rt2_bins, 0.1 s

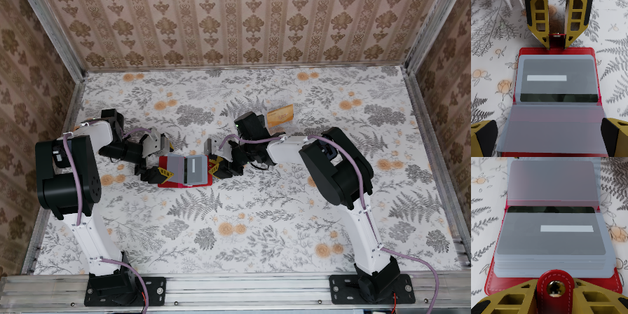R 344 94 20, -4 83 -56, 100 5 1, 20. L 344 219 57, 7 -78 -62, -100 -8 -1, 80. Camera -162 -1 947, 50 3 -86, 0 -100 -3

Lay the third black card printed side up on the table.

0 128 128 128 128 128 128 227 128 128 128 128 128 128 38
